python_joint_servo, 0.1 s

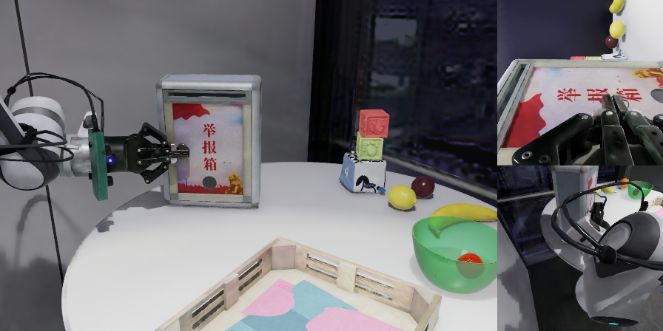R joints 61 40 -14 -109 -98 107 62, 611 334 141, 92 -40 -3, -3 2 -100, 6. Camera 209 -503 473, 52 77 -37, 83 -56 0
arm.servo_j([1.069, 0.697, -0.240, -1.907, -1.709, 1.861, 1.085])
arm.gripper.move(0.006)

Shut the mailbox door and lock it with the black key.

arm.servo_j([1.090, 0.726, -0.247, -1.898, -1.719, 1.810, 1.098])
arm.gripper.move(0.000)
